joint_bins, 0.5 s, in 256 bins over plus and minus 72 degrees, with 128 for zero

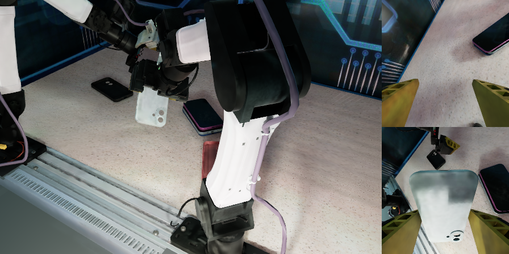R joints 51 77 50 -19 -9 21, 214 0 146, 31 64 -71, 63 -69 -35, 74. L joints -9 101 58 -1 30 54, 431 150 104, 53 -59 -60, -84 -37 -39, 92. Camera -371 -460 556, 70 43 -57, 53 -85 1

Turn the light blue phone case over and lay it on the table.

137 158 158 88 136 164 91 137 133 149 77 103 172 255
